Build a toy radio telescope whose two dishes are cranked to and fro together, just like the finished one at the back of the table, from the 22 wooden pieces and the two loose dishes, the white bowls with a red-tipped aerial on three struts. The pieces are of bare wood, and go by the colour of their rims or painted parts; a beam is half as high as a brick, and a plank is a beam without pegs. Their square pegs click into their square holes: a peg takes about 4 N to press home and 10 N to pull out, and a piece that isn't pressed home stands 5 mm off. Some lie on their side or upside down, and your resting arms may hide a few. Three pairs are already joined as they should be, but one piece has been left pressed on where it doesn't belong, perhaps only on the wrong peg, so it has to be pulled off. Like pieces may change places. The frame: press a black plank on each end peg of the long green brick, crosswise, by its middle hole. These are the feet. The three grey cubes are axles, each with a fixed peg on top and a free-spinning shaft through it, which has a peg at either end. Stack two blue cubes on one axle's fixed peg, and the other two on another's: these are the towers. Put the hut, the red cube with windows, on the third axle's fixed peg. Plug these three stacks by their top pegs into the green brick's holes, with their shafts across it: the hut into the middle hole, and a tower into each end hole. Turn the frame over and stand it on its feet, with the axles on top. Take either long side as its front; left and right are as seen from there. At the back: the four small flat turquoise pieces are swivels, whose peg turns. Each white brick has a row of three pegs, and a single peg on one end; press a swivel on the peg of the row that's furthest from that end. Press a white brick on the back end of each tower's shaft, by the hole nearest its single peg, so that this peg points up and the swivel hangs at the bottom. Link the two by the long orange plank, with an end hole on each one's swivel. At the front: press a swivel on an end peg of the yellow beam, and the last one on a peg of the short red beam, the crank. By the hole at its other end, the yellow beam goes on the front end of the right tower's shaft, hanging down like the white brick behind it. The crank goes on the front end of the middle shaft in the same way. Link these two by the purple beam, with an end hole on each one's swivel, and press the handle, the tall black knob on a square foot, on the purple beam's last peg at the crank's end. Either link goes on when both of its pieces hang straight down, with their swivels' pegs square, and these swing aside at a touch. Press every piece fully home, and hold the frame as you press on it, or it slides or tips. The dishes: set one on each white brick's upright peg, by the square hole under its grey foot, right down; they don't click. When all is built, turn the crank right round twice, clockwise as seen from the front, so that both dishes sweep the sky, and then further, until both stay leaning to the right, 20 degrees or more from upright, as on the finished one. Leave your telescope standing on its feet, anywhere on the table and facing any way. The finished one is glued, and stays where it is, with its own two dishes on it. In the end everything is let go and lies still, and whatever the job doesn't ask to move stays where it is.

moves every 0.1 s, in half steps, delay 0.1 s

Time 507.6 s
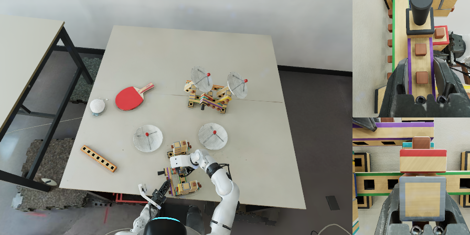C562 R510748312452587489482502598031e549689280 L498748300557499582498400500031e454737222

R471492492499496510490 L516492495502506496490
R471492492499496510490 L516492493502506496490
R471492492499496510490 L516494493502506496490
R471492492499494510490 L516492495502506498490
R471492492499494510490 L516492495502506498490
R471492492499496510490 L516492495502506498490
R471492492499496510490 L516492495502506498490
R471492492499496510490 L516494495502506498490
R471492492499496510490 L516494495502506496490
R471492492499496510490 L516492495502506496490
R471492492499496510490 L516492495502506498490
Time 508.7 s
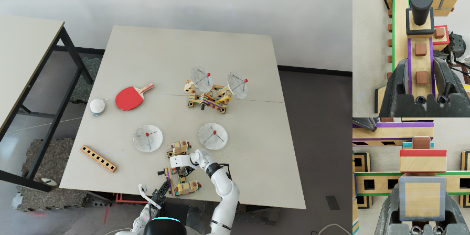C562 R510748312452587489482502598031e549689280 L498748300557499582498400500031e454737222

R471492492499496510490 L516492495500506498490
R471492492499496510490 L516492495500506498490
R471492492499496510490 L516492493502506496490
R471492492499496510490 L516492493502506496490
R471492492499496510490 L516494493502506496490
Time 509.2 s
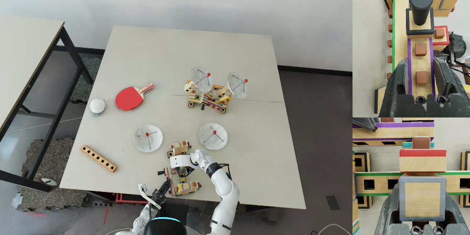C562 R510748312452587489482502598031e549689280 L498748300557499582498400500031e454737222

R471492492499496510490 L516494493502506496490
R471492492499496510490 L516494493502506496490
R471492492499496510490 L516492495502506496490
R471492492499496510490 L516494493502506498490
R471492492499494510490 L516494493502506496490
R471492492499494510490 L516492495502506496490
R471492492499496510490 L516492495502506498490
R471492492499496510490 L516492495502506498490
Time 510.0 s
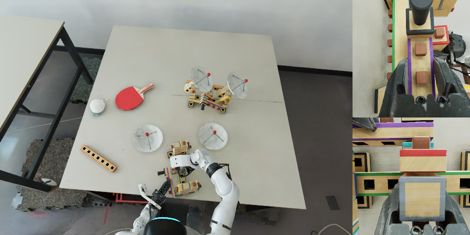C562 R510748312452587489482503598031e549689280 L498748300557499582498400500031e454737222

R480494493501496508490 L510494495
R484496495500496506490 L504496496500504498490
R490498495 L500496496
R496498496500498502490 L494498496500502500490
R500500498 L490500499
R502502498500498500490 L488500501500498500490
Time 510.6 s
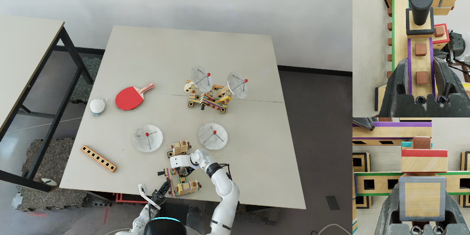C562 R510749312452587489482502598031e549689280 L498748299558499581498400500031e454737222

L488500503
L488500505
R500500496 L488500505
L488500505
R498500496 L488500505
L488500505
L490500505
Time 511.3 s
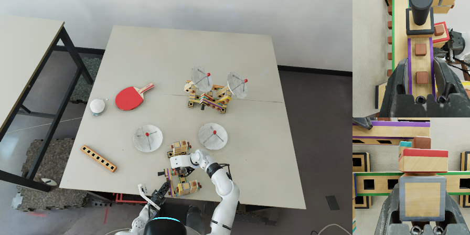C562 R510749312452587489481502598031e549689280 L498748299559499581498400500031e453737222

L492502505
L492502505
L494502502
L496500502
L496500502
L496500502
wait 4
R500500500500500500521 L498500500500498500521
R502500500500500500521 L498500500500498500521
R502500500500500500517 L502500500500500500517
R502496506 L510498495
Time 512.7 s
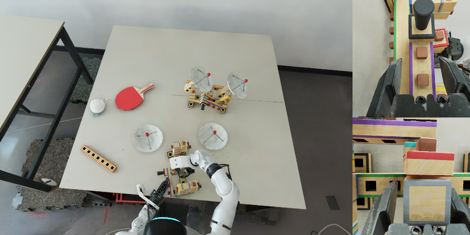C562 R510749311451587488480502598050e549689280 L496748300556499583498400500049e453737221

R502496506 L508500495
R502496506 L508500497
R500496504 L504500498
R508474503 L495500488
R518450505500502502500 L488500477
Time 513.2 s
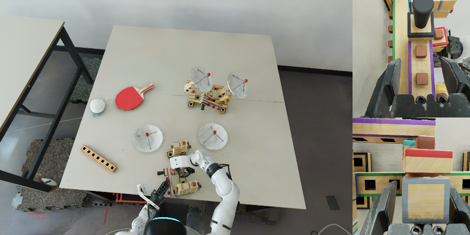C562 R510749311452587489481502598051e549688280 L497748299557498582497400500051e453736221

R526432504 L484496469500504500500
R528428504 L484496469500506500500
R526432504 L486494471500508500500
R528432504498500500500 L486496469500508498500
R532428504 L486496465500512498500
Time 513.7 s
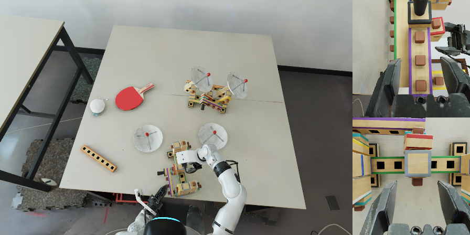C562 R517734313452587489481502598051e553681278 L494748293560499580498400500051e450734217

R534424504498500498500 L485498463500514498500
R522450503 L490496475500510500500
R522450497500500494506 L493496482500508500506
R527440488503500488506 L495498482500510500506
R537428485503502482500 L495502478500514500500
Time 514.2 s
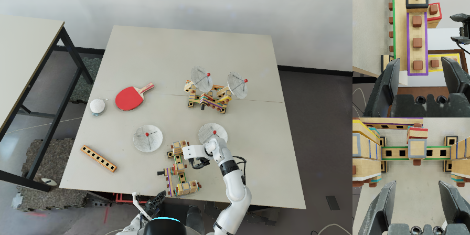C562 R524720314455588490481502598054e554675275 L493747286568499574498400500054e445730215

R525460486499502486500 L495502486500510500500
R512478465500502476500 L497502484500512500500
R502482442504500464500 L497502478498516500500e490494501
R489504427503500460500 L501504484498514500500e494498502
R477534425499500462500 L506504496498508500500
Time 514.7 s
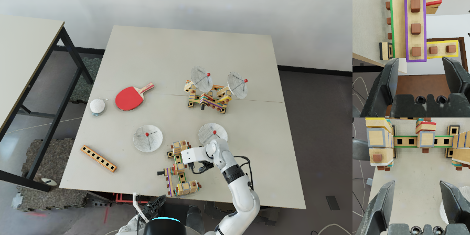C562 R526709307471595494480500598056e555664268 L494747282576498565497400500056e441729215

R473544432500502466500 L508504505
R472550440500502472500 L504504504
R472552448501502478500 L500506500
R475548456499502482500 L498506500
R477538463501502486500 L498506500
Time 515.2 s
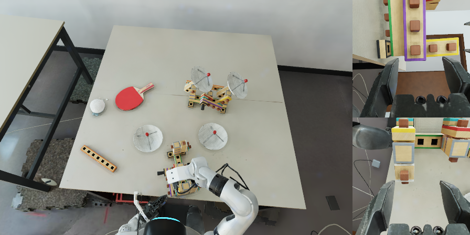C562 R520718293493600496479503598056e551658266 L495747282577497563496400500056e442730216

R484526475499502490500 L498506500
R491524485500504494500 L498506500
R495524492 L498504500
R497526492
R497522492
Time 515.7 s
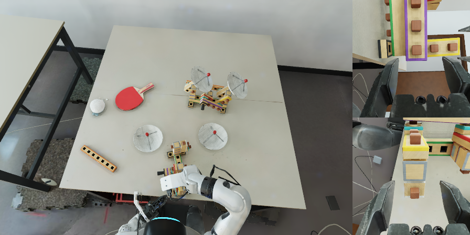C562 R516723289499600497480503598056e546658269 L495747282577498563497400501056e442730216

R497520492500500498500
R498520494 Le512504495
R498522494498500496500 Le512504495
R500520494
R500512496
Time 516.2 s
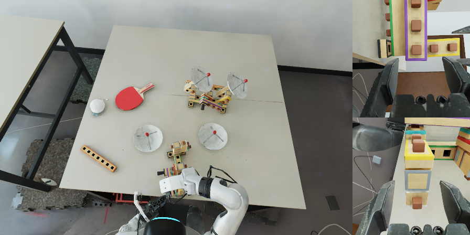C562 R515727288500600497480503598056e545659270 L495747282577498564497400501056e443730215

R502506498
R502506498
R502504498
R502504498
R502504498
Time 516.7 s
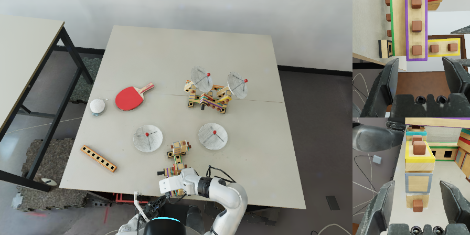C562 R515728288500600497480503598056e545660271 L495747282577498564497400501056e443730215

R502504498
hold
hold
hold
R500522500 L511502513500502498500
R500538502 L522502525498504496500
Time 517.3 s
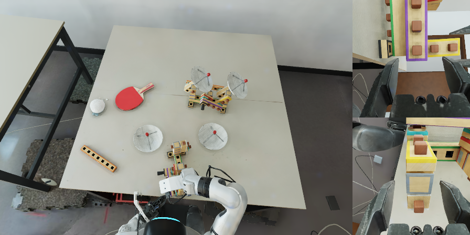C562 R515729288501600496480504598056e545660271 L495747282577498564497400501056e444731216

R500536502502500498500 L524502524498504496500
R500530504 L521502515496502494500
R500526504 L517502511496502494500
R502524502 L515500511
R500518504 L513500509
